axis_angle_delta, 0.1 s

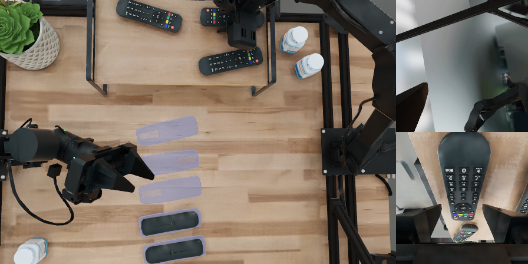R 313 -114 165, 1 47 -88, -100 2 0, 66. L -43 59 259, -40 -88 26, 18 -35 -92, 79. Camera -1 3 851, 8 -9 -99, -1 -100 9

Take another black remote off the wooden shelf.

right position: 0.0 0.0 -0.4; rotation: -0.64 -0.02 -0.77 0.2; gripper: 6.7
left position: 0.0 0.0 0.0; gripper: 7.9
